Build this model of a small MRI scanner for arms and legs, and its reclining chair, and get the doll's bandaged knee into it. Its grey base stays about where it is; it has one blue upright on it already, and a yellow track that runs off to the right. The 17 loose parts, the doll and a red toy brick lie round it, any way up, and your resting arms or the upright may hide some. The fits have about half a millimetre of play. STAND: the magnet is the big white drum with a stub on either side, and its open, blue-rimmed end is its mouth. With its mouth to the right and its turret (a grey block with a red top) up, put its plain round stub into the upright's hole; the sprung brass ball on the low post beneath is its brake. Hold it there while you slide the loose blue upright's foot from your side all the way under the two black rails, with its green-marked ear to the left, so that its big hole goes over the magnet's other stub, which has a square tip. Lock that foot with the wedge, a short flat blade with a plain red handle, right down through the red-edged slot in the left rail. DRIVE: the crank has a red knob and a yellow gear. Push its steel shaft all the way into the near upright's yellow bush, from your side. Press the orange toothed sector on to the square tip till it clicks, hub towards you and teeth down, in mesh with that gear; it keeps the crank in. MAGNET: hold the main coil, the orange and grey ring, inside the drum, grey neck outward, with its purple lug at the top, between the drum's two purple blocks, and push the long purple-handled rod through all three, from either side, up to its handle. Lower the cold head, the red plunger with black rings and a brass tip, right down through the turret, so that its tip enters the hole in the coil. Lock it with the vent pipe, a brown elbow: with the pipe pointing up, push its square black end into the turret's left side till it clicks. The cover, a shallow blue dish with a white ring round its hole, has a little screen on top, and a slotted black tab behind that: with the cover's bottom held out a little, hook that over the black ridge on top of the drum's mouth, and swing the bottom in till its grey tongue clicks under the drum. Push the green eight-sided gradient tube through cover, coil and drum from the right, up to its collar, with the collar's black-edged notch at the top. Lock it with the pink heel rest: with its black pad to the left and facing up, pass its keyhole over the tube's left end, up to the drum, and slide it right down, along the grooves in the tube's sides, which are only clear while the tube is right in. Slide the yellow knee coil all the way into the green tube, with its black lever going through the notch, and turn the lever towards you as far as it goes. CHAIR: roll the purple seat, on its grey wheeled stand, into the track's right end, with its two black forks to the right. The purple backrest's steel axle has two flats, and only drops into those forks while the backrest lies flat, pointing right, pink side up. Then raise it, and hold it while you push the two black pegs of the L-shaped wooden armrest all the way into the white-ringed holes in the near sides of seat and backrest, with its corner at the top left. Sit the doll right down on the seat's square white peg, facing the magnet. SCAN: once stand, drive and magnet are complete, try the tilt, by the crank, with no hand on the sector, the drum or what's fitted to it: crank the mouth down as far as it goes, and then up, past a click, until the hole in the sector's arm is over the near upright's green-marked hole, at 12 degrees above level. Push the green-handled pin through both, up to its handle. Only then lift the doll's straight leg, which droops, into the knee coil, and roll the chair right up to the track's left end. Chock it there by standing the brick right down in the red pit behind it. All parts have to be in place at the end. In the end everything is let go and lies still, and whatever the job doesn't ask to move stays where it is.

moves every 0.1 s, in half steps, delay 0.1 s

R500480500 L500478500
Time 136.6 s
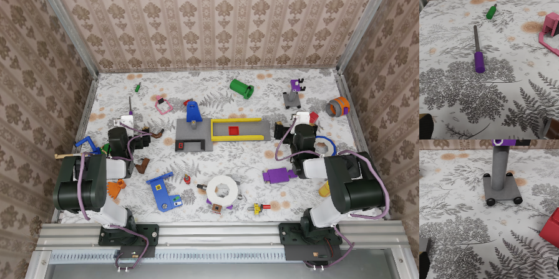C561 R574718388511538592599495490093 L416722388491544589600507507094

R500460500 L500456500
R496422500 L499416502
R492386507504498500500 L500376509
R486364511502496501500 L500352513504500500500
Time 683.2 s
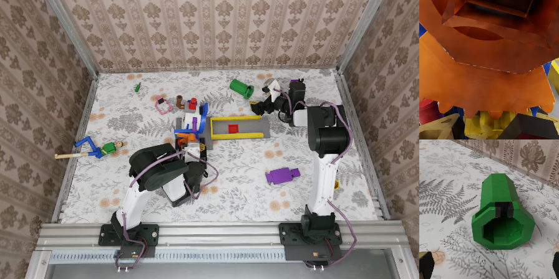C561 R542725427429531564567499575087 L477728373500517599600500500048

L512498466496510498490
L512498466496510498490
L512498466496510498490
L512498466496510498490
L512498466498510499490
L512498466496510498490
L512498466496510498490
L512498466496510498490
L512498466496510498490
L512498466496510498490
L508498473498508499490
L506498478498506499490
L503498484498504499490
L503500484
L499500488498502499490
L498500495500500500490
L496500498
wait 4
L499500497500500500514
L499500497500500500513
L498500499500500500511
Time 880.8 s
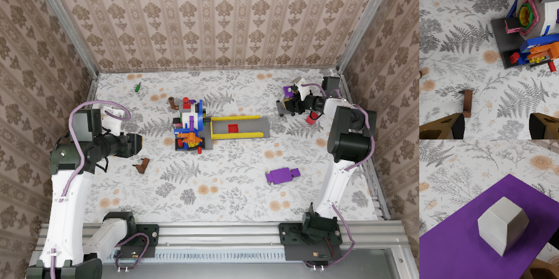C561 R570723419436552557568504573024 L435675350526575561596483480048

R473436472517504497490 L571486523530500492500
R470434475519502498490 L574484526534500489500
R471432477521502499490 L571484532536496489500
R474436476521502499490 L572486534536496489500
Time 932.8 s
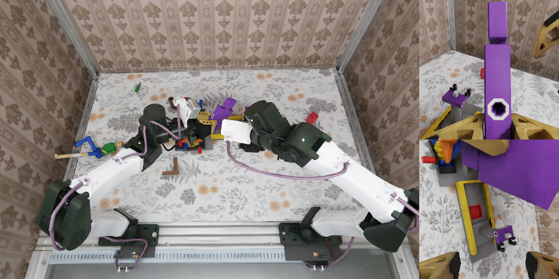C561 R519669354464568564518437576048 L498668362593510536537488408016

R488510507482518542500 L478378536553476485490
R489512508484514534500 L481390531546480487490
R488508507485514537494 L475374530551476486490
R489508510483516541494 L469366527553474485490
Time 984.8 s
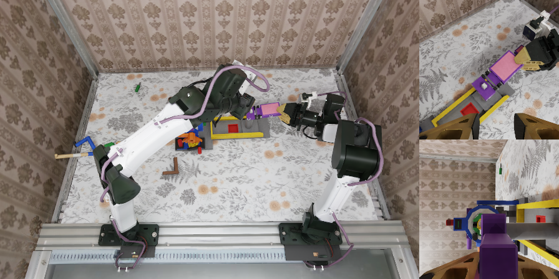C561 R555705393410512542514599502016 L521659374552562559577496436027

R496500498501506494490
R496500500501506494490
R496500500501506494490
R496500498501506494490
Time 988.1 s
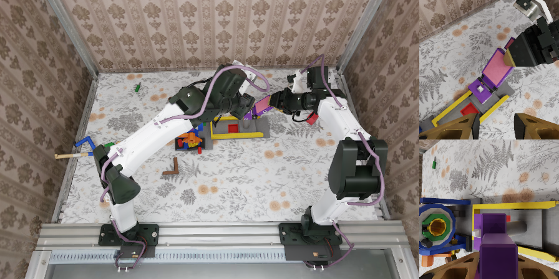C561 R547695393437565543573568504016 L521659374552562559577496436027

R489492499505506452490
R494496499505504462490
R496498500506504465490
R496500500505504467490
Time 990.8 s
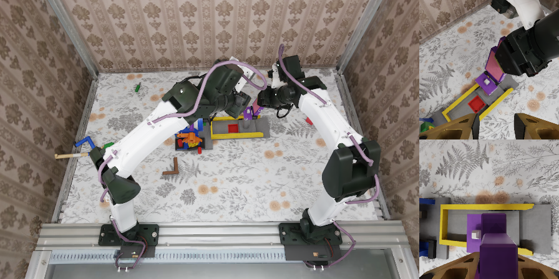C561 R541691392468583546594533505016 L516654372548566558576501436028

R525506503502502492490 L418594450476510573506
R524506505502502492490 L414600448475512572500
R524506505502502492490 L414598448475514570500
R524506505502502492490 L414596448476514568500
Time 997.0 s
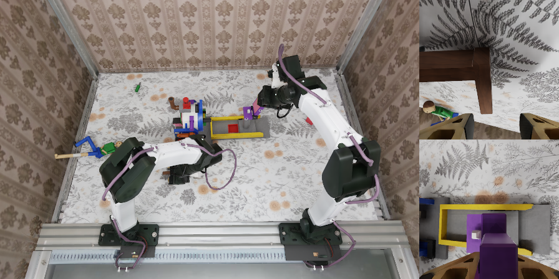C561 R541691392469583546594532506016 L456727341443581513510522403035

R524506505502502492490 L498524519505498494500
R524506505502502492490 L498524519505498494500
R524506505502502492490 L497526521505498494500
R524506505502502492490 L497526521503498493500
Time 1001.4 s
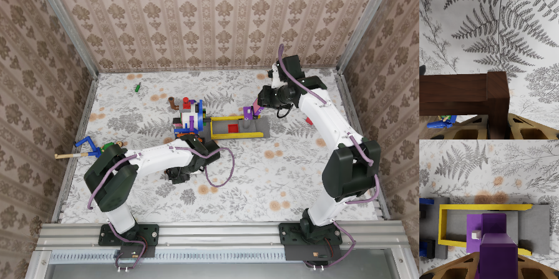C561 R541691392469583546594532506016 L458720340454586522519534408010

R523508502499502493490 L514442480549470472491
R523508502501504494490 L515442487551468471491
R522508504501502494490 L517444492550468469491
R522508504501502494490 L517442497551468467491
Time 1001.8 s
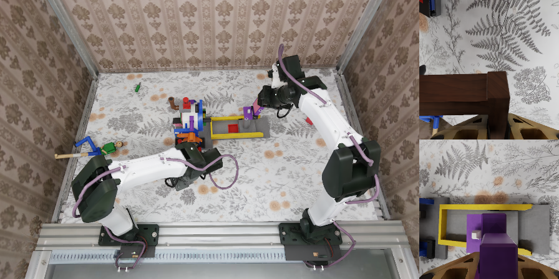C561 R541691392469583546594532506016 L463714336463587533535546418010

R523508502499504493490 L521442503551468462491
R523508502499504493490 L525440508552468460491
R522506504501502494490 L531440515551468458491
R522506504501502494490 L538438518552468456491
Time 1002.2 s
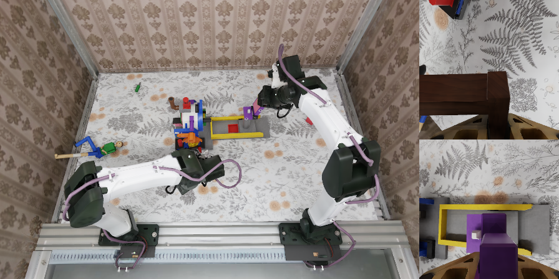C561 R541691392469583546594532506016 L466708334471585544551553432010

R522508504501504494490 L546434524553468450491
R522508504501502494490 L555428528553470443491
R524508505501504494490 L562426534553470439491
R523508502501502494490 L567424536552470436491
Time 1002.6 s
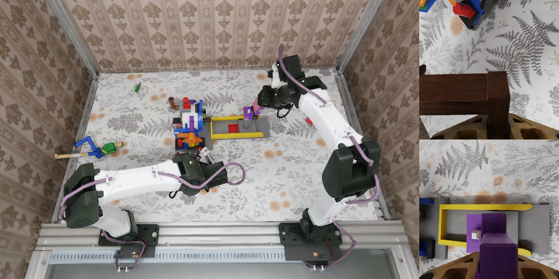C561 R541691392469583546594532506016 L470705335476581554566554448010

R523508502499502493490 L570422540551470434491
R523508502499502493490 L572422541550470431491
R523508502501502494490 L572422541549470430491
R522508504501502494490 L574420540547472429491
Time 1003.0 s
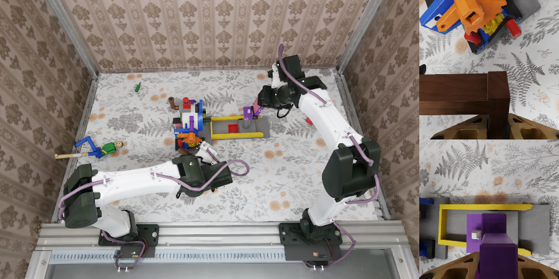C561 R541691392469583546594532506016 L477700338486576564582545465010

R522508504501502494490 L576418540545472428491
R523508502501502494490 L578420541545472428491
R523508502501502494490 L578420541543472428491
R523508502499502493490 L579424540543474428491
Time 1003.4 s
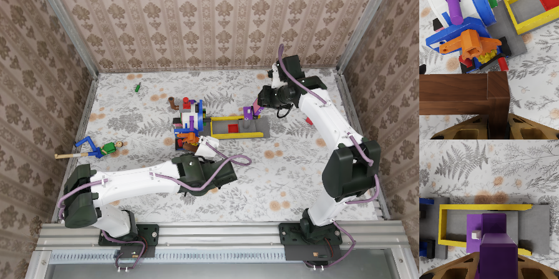C561 R541691392469583546594532506016 L486693343496568574595525482010

R523508502499502493490 L562436532535480441491
R522508504501502494490 L560438528533480445491
R522506504501502494490 L556440527529480448491
R522506504501502494490 L556440527529482448491
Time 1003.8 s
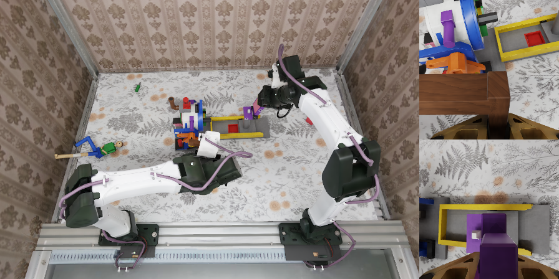C561 R541691392469583546594532506016 L491690345502562579599510489010

R522506504501504494490 L547442522526484455491
R522508504501502494490 L542442520525486457491
R522508504501502494490 L537446520524486458491
R522508504501502494490 L537446520524486458491
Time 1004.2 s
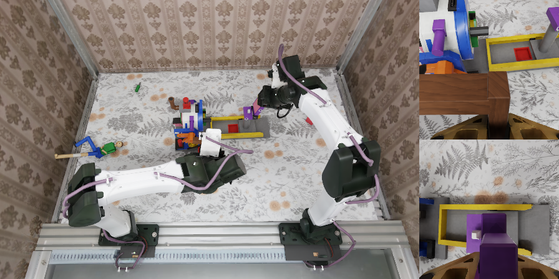C561 R541691392469583546594532506016 L495688347506557582600499494010

R523508502501502494490 L536450522523486460491
R523508502499504493490 L534452521522484462491
R523508502499504493490 L532454522522484462491
R522508504501502494490 L525456518520486467491
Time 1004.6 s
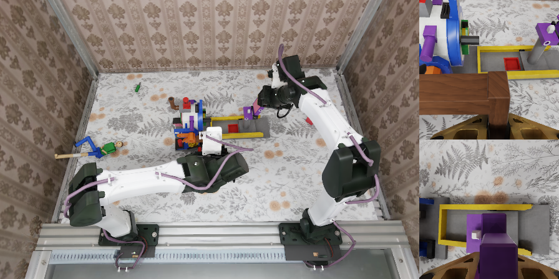C561 R541691392469583546594532506016 L498687349509553584599490496011

R522506504501504494490 L520454514519488469491
R522508504501504494490 L515458511516488475491
R522508504501502494490 L512460512516488476491
R523508502501502494490 L510462511515490478491
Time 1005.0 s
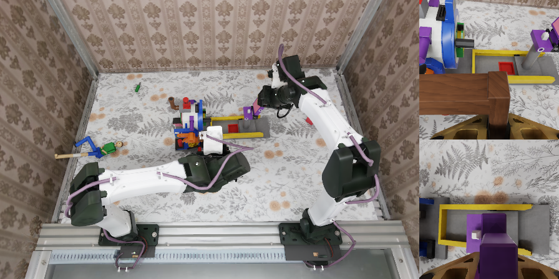C561 R541691392469583546594532506016 L500686350510552585599485497011

R523508502499502493490 L511462510515490478491
R523508502499502493490 L511464510513492482491
R523508502501504494490 L508470506511494485491
R522508504501502494490 L508478502507496490491
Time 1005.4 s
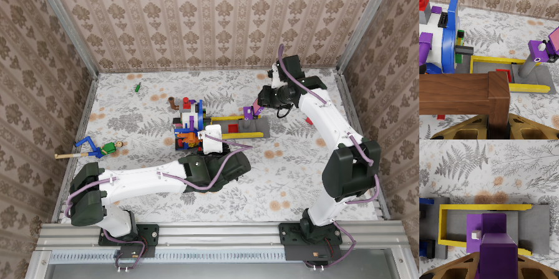C561 R541691392469583546594532506016 L500684351510547588598480500011

R522508504501504494490 L507484499503500493491
R523508502499504493490 L505492498
R523508502499502493490
R523508502501502494490
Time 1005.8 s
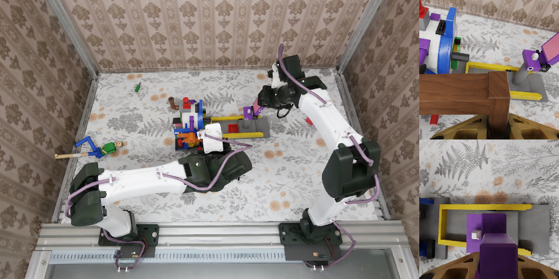C561 R541691392469583546594532506016 L501681351510544589597476501011

R522506504501502494490
R522506504501504494490
R522508504501504494490 L513496506504496486491
R522508504501504494490 L529490514507492470491
R522508504501504494490 L543490522512490457491
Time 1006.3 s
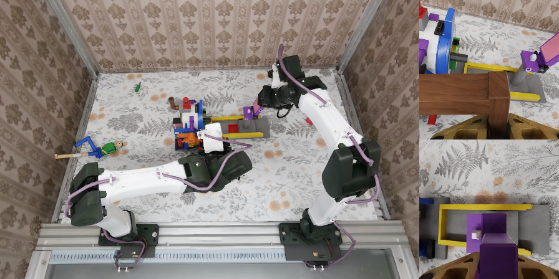C561 R541691392469583546594532506016 L502681352511543589596473501011

R523508502499504493490 L549494528512488451491
R523508502499502493490 L552504531513486449491
R523508502499504493490 L548514534511486448491
R522508504501504494490 L547524536510486447491
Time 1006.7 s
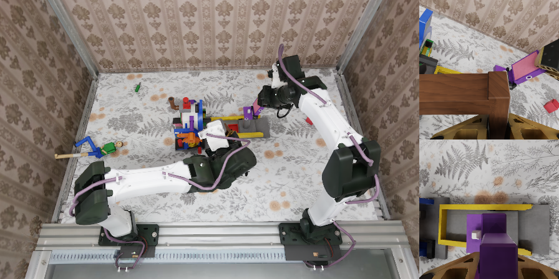C561 R541691392469583546594532506016 L510677354517534593586449502011

R522506504501502494490 L545526535511486445491
R522508504501502494490 L544528538510486443491
R522508504501504494490 L540532541510486443491
R522508504501502494490 L538534542507488443491
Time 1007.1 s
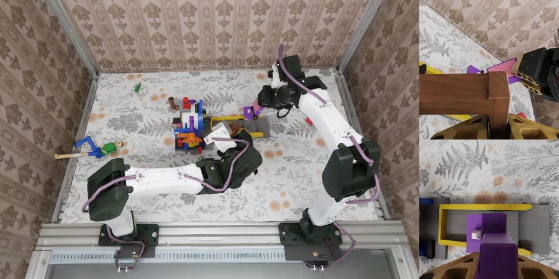C561 R541691392469583546594532506016 L520679359520522595567426503011

R523508502501502494490 L536536541508490446491
R523508502499504493490 L532538540507492448491
R523508502499504493490 L530540539505494452491
R523508502501504494490 L527540537504494455491
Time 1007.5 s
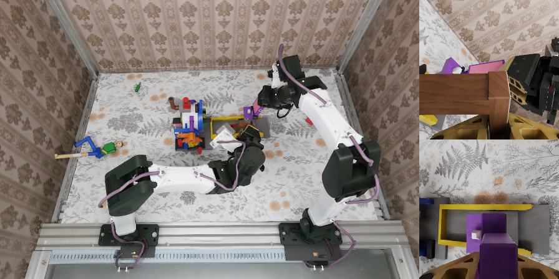C561 R541691392469583546594532506016 L525682363521514597548412503011

R522506504501502494490 L525538536505496458491
R522508504501504494490 L524532534505498461491
R523508502499504493490 L527526533505498462491
R523508502501502494490 L525520532504500464491
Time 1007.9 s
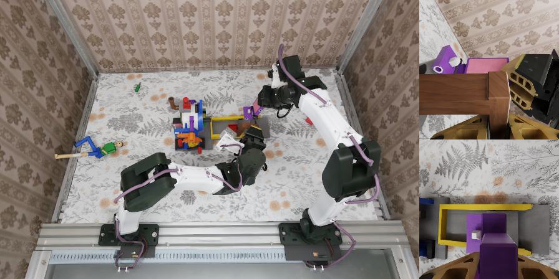C561 R541691392469583546594532506016 L529689366520509598531405502011

R522508504501502494490 L527518531503500466491
R522508504501504494490 L523520531503500470491
R523508502499504493490 L523524531504502473491
R523508502499504493490 L520528527502502477491
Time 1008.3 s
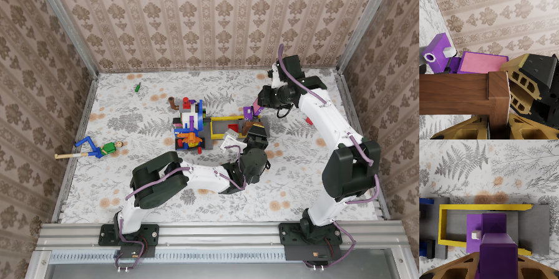C561 R541691392469583546594532506016 L533691369519504598516401501011

R523508502501502494490 L518528526501502479491
R522508504501504494490 L519526525502504481491
R522506504501504494490 L519524525502504481491
R523508502499502493490 L512522530502504487491
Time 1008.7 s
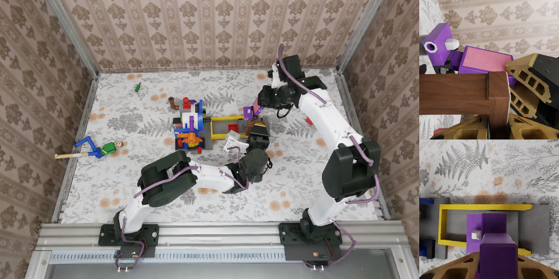C561 R541691392469583546594532506016 L535693371518501598506400500011

R523508502499504493490 L509520533502504492491
R522506504501504494490 L504516533
R522508504501504494490 L507516532501506498491
R522506504501504494490 L510518529500508500491
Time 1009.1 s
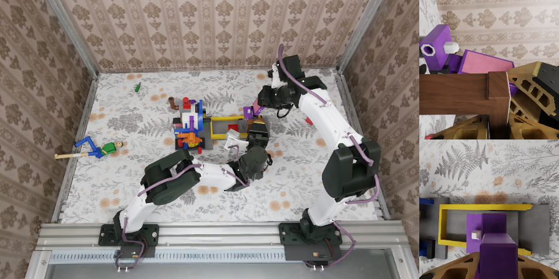C561 R541691392469583546594532506016 L534693375515499599501400499011

R522508504501504494490 L513520528499510502491
R523508502499504493490 L514524527498510504491
R523508502499504493490 L514526522498510504491
R523508502501504494490 L515528516497510505491
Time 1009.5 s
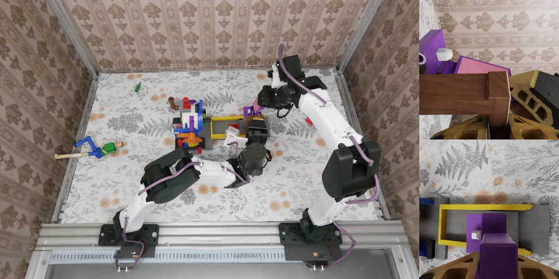C561 R541691392469583546594532506016 L534692377514498599499400498011

R522506504501502494490 L516530512498512508491
R522508504501502494490 L516530512498512508491
R523508502499504493490 L515530511498510508491
R522508504501504494490 L515530511498510508491
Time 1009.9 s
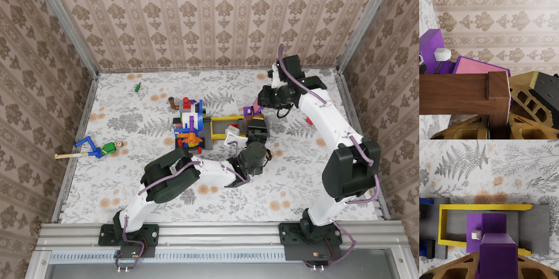C561 R541691392469583546594532506016 L534692378515498599498400498011

R522506504501504494490 L513526510499508506491
R522506504501504494490 L510514507498506504491
R523508502499504493490 L505502503
R523508502501504494490 L503496499
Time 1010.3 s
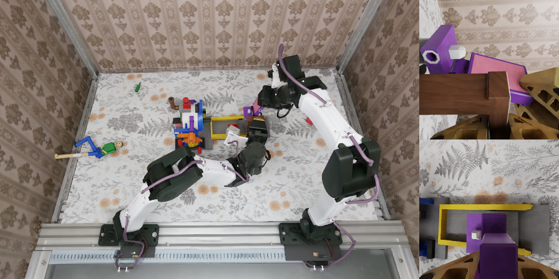C561 R541691392469583546594532506016 L536696379519499598501400499011

R522508504501504494490
R522508504501504494490
R523508502499504493490
R523508502499504493490
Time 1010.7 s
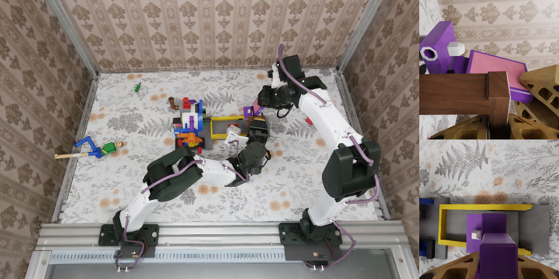C561 R541691392469583546594532506016 L536696379519500598502400499011

R523508502499504493490 L498496499
R522506504501502494490 L498496499
R522508504501504494490 L498494499
R522508504501504494490 L498494499
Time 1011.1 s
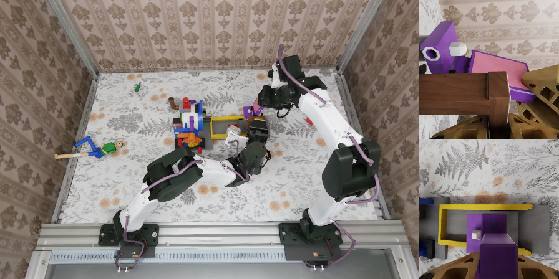C561 R541691392469583546595532506016 L536697379519500598502400500011

R517508501501502494490 L496494503
R511508501499502493490 L494492504
R508508502499502493490 L494492504
R506508501501502494490 L493490506502498501491
R505508503501502494490 L492490507
R505508503501502494490 L493490506
R506508501499502493490 L494490504
R506508501499502493490 L496490503
R506508501499502493490 L495490502
R508508502 L496490503
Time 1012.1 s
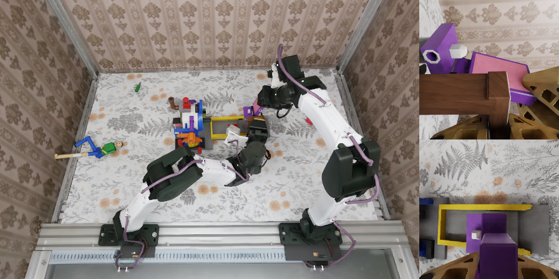C561 R541691392470583547595531506016 L536697380519500598502400500011

R507508503 L496490503
R507508503 L497492501
R507508503 L497492501
R507508503 L498492499
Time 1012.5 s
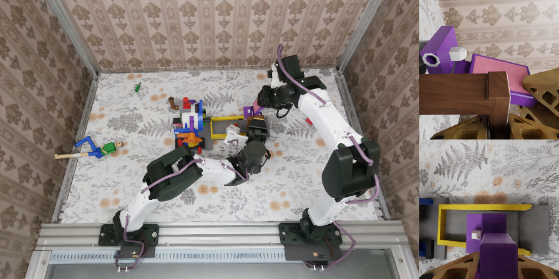C561 R541691392470583547595531506016 L535697380519500598503400500011

R507508503 L498492499
R508508502 L498492499
R507508503 L498492499
R507508503 L498492499
R508508502 L498492499
R508508502 L498492499
R507508503 L498492499
R507508503 L498494499
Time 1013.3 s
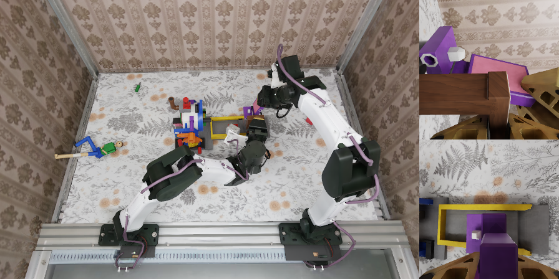C561 R541691392470583547595531506016 L535696380519500598503400499011

R507508503
R507508503
R507508503
R508508502
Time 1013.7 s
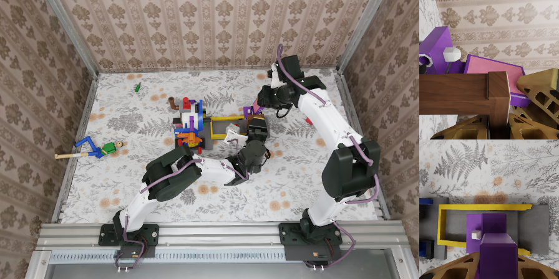C561 R541691392470583547595531506016 L535695380519499598502400499011

R507508503
R507508503
R507508503
R508508502
R507508503
R508508502 L499506502
R508508502 L500508504
R508508502 L501508507
R507508503 L500508509
R507508503 L501508507
R507508503 L504508506
R508508502 L505508503
R508508502 L506508501
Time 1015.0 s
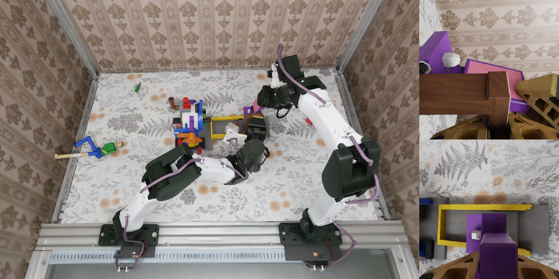C561 R541691392470583547595531506016 L535695381518499598502400499011

R508508502 L506508501
R507508503 L506508501
R508508502 L506508501
R508508502 L506506501
R508508502 L506506501
R507508503 L506506501
R507508503 L505506503
R508508502 L505506503
R508508502 L504508502
R508508502 L502510501
R507508503 L502512501
R508508502 L502512501
R507508503 L504512497498502504491
R507508503 L506514492
R507508503 L505512494
R508508502 L503512493
R508508502 L503512493
R508508502 L503512493
R507508503 L503512493
R508508502 L503512493
R508508502 L503512495
R508508502 L501512498
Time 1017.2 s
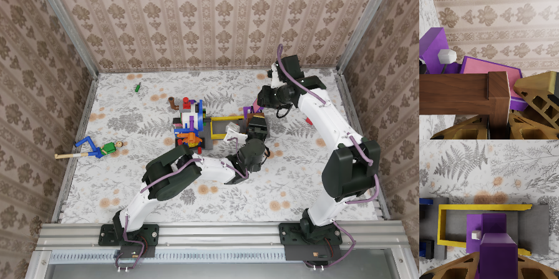C561 R541691392470583547595531506016 L535695381519499598501400499011

R507508503 L499510497
R508508502 L498508499
R508508502 L498506499
R508508502 L498506499
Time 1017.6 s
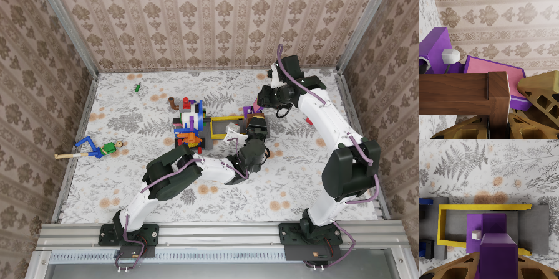C561 R541691392470583547595531506016 L535695381519499598502400499011

R508508502 L498506499
R508508502 L498504499
R508508502 L498504499
R508508502 L498506499
R507508503 L498504499
R508508502 L498504499
R508508502
R508508502
R508508502
R508508502
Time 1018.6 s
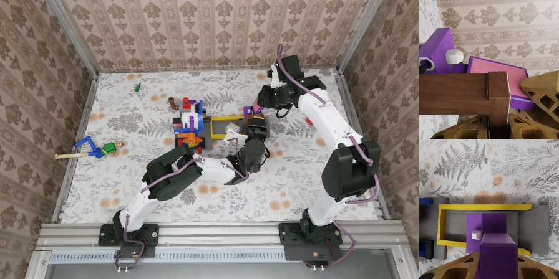C561 R541691392470583547595531506016 L535696381519500598503400499011

R508508502
R508508502 L497500505
R508508502 L496500509
R508508502 L497500512
R507508503 L500500509
R508508502 L499498511
R508508502 L499498515
R507508503 L498498513
R508508502 L499498511
R508508502 L500498509
R508508502 L500498509
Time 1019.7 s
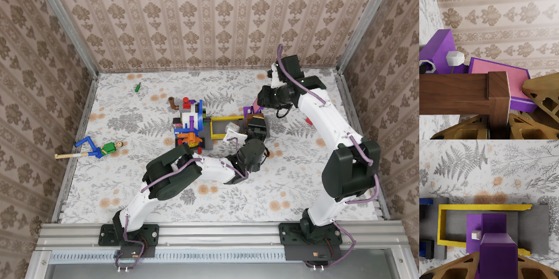C561 R541691392470583547595531506016 L535696381519500598503400499011

R508508502 L500496509
R508508502 L500496509
R508508502 L500496509
R507508503 L500496509
R508508502 L500496509
R508508502 L501496507
R508508502 L501498507
R507508503
R508508502
R508508502 L502500505
R508508502 L500500509
R508508502 L500500513
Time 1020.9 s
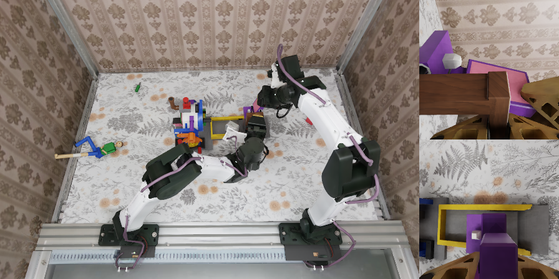C561 R541691392470583547595531506016 L535696383519500598502400499011

R508508502 L500502513
R508508502 L501500507
R508508502 L502500505
R508508502 L501500507
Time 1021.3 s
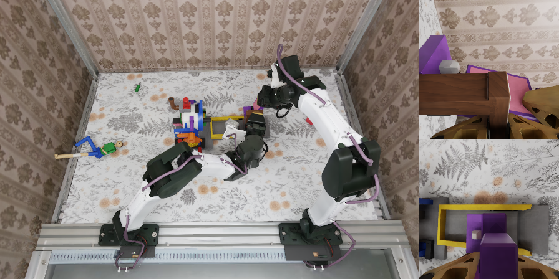C561 R541691393470583547595531506016 L535696385519499598501400499011

R508508502 L502500505
R508508502 L502500505
R508508502 L502500505
R508508502 L502500505
R508508502 L502500505
R508508502 L502500505
R508508502 L502500505
R508508502 L502500505
R508508502 L502500505
R508508502 L502500505
R508508502 L502500505
R508508502 L502500505
R508508502 L500500509
R508508502 L501500512
R506508501 L501500512
R508508502 L501500512
R506508501 L502500510
R506508501 L502500510
R506508501 L500500509
R506508501 L500500509
R508508502 L499500511
R506508501 L502500510
R506508501 L502500510
R506508501 L500500509
R506508501 L500500509
R506508501 L500500509
R506508501 L500500509
R506508501 L502500505
R506508501 L505498498499502502491
R506508501 L504500500500502500522
R506508501 L504500500499502502522
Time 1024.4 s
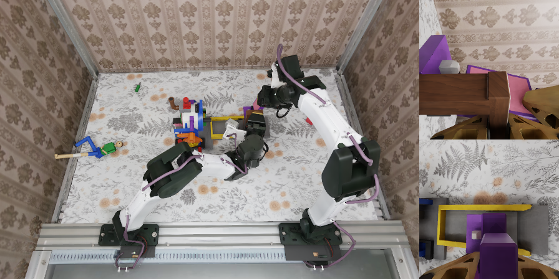C561 R541691393470583547595531506016 L535696385519499598501400499014

R506508501 L504500500499502502517
R506508501 L505494494
R506508501 L507488490
R506508501 L506488487
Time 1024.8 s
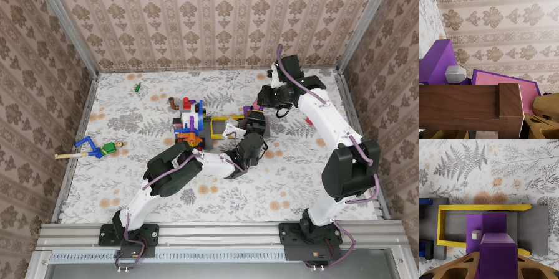C561 R541691393470583547595531506016 L535697387520501598503400500031

R506508501 L504488478
R506508501 L499490471
R506508501 L494490462
R506508501 L492490456
R506508501 L488486459
R508508502 L485482462
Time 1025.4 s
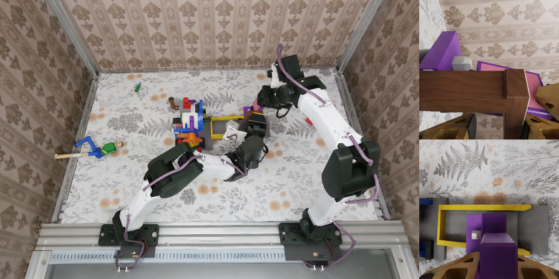C561 R541691393470583547595531506016 L535699385521501598503400500031

R508508502 L486482460
R508508502 L485480457
R508508502 L484480459
R508508502 L482480458
